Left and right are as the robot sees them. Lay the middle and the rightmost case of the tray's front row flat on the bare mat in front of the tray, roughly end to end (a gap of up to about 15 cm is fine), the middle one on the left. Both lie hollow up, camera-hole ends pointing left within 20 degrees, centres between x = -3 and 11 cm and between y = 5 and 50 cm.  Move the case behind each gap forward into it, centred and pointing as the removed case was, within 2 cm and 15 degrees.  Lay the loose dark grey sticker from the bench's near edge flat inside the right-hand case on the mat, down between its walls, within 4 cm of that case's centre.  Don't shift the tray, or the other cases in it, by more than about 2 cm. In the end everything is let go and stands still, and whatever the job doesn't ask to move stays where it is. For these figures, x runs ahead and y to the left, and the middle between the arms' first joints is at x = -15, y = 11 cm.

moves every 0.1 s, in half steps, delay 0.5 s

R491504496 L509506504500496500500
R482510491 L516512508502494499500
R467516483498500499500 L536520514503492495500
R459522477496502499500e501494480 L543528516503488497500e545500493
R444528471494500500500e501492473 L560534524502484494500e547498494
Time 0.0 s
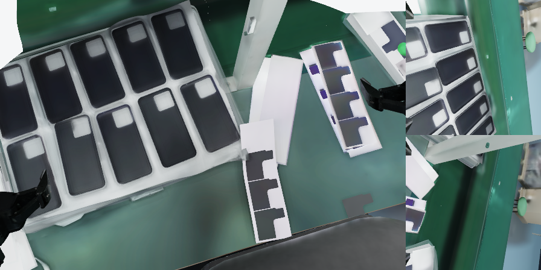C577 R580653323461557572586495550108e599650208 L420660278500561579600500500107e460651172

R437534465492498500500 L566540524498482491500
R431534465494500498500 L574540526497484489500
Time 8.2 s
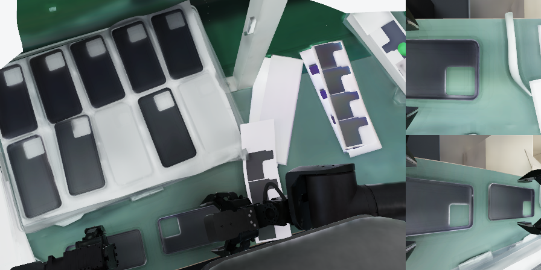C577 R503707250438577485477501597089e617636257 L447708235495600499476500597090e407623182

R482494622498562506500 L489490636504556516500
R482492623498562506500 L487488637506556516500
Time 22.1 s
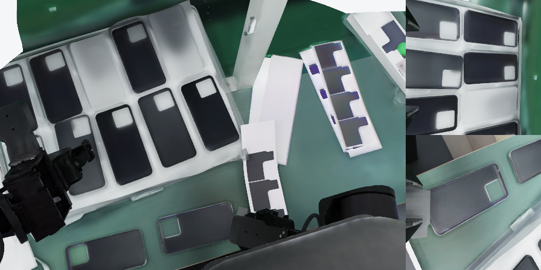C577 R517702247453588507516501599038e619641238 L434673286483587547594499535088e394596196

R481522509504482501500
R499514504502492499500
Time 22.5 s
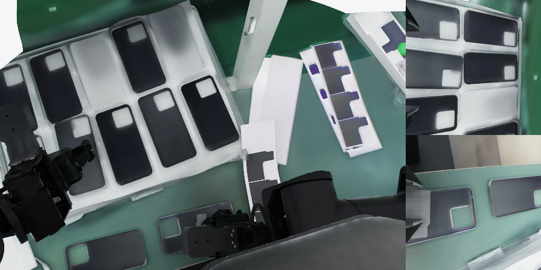C577 R499704244454589492486501599038e601645256 L434673286483587547594499535088e394596196

R497498503
R497498503
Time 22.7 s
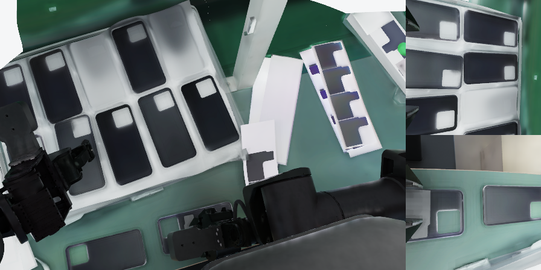C577 R497706245454588490479501598038e598643261 L434673286483587547594499535088e394596196

R497498503
hold
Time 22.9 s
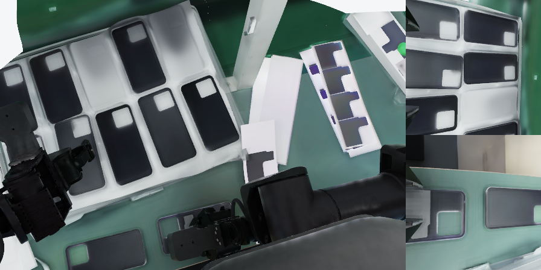C577 R497706245455589490478500598038e598643262 L434673286483587547594499535088e394596196

hold
hold
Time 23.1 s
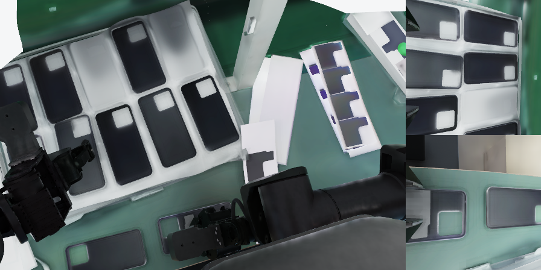C577 R497706245455589490478500598038e598643262 L434673286483587547594499535088e394596196

hold
R500502500
R500506500
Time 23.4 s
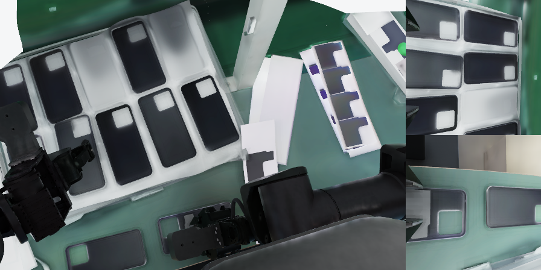C577 R497706246455589491478499598038e597643262 L434673286483587547594499535088e394596196

R502510501
R502512501
R504508501
R504504501
R503502503
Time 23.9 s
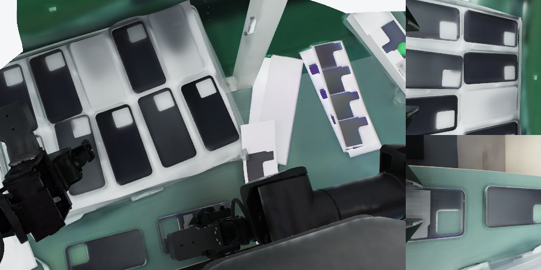C577 R497706246455589490478499598038e597643262 L434673286483587547594499535088e394596196

R503502503
hold
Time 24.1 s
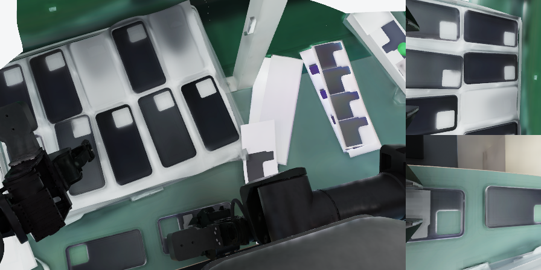C577 R497707246455589491478499598038e597643262 L434673286483587547594499535088e394596196

hold
hold
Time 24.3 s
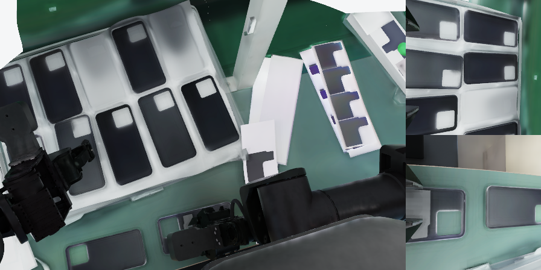C577 R497708246455589491478499598038e598643262 L434673286483587547594499535088e394596196

hold
hold
R500500500500500500514
R500500500500500500510
R500500500500500500506
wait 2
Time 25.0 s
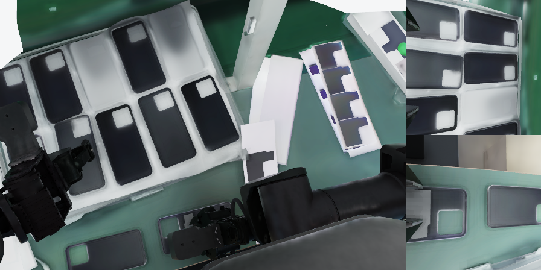C577 R497708246455589491478499598038e598643262 L434673286483587547594499535088e394596196

hold
R504482501500500500505
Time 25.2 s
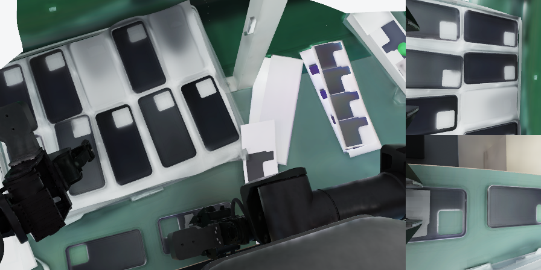C577 R497708246455589491478499598047e598643262 L434673286483587547594499535088e394596196

R508464502500500500505
R525430509499500502523
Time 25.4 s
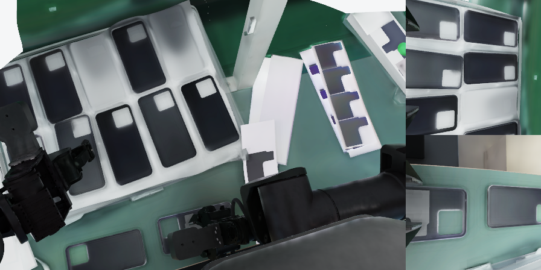C577 R497708246455589491478499598047e598643262 L434673286483587547594499535088e394596196

R544406514499500502521
R561402520501502502538
R571408521501502502528
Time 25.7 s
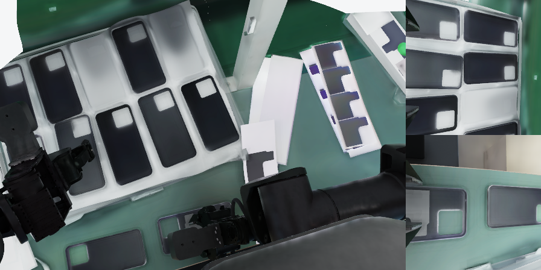C577 R498707246455589490478499598049e598643262 L434673286483587547594499535088e394596196

R558434517500500500528
R538456514502500501515
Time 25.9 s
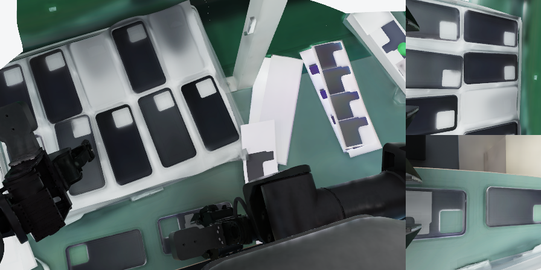C577 R500701246455589490478500597058e600641263 L434673286483587547594499535088e394596196

R518480511502502501507
R504494507
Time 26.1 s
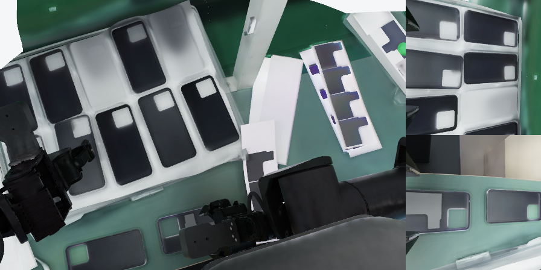C577 R506690248455589490478500598079e605639263 L434673286483587547594499535088e394596196

hold
hold
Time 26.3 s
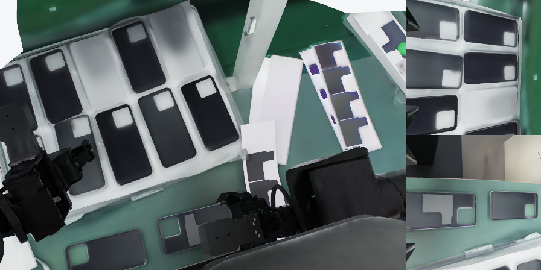C577 R513683249455589489478501597099e610636264 L434673286483587547594499535088e394596196

hold
hold
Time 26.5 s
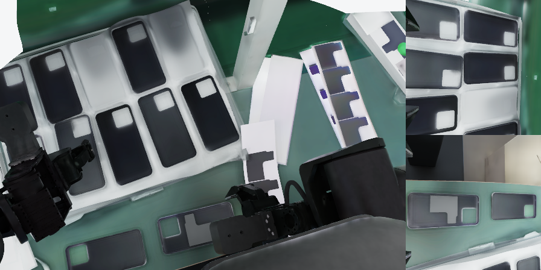C577 R515681250455589490478500598106e612635264 L434673286483587547594499535088e394596196

hold
hold
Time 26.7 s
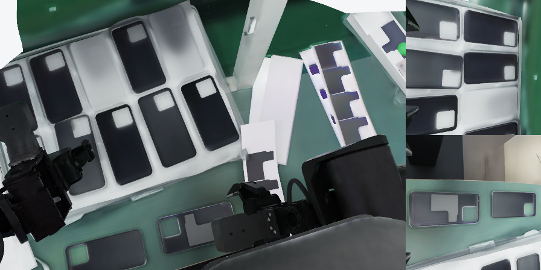C577 R515680250455589490478500598107e612634265 L434673286483587547594499535088e394596196

hold
hold
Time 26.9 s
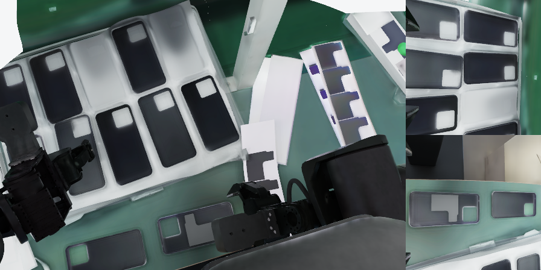C577 R515680251455589490478500598107e612634265 L434673286483587547594499535088e394596196

hold
hold
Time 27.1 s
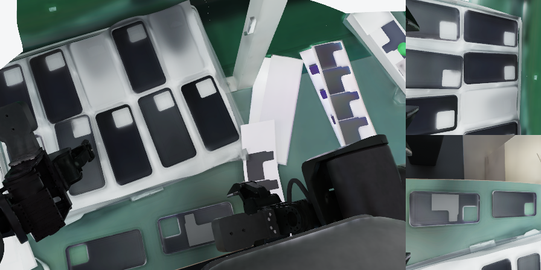C577 R515680251455589490478500598107e612634265 L434673286483587547594499535088e394596196

hold
hold
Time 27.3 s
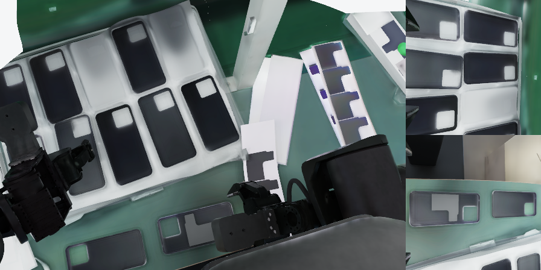C577 R515680251455589490478500598107e612634265 L434673286483587547594499535088e394596196

hold
hold
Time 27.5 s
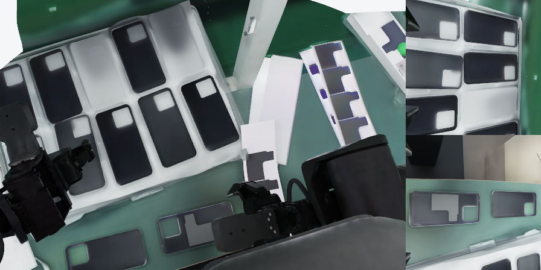C577 R515680251455589490478500598107e612634265 L434673286483587547594499535088e394596196

hold
hold
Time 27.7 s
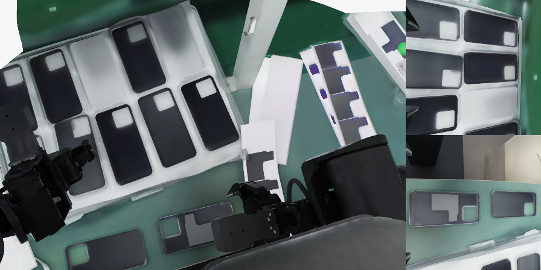C577 R515680251455589490478500598107e612634265 L434673286483587547594499535088e394596196

done
